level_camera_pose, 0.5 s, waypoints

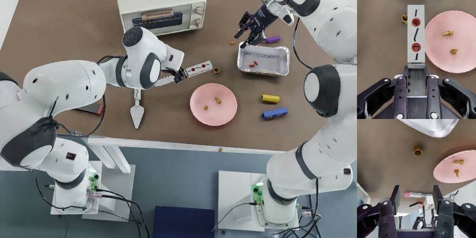R 265 948 733, -54 81 -22, 34 -3 -94, 50. L 34 982 600, 45 88 17, 34 0 -94, 30. Camera 1111, 2 92 38, 100 -2 0
R566737433446581478534497406050 L509745400545588517534500406030

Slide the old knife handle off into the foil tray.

R536740411432569476534500406050 L509745400545588517534500406000
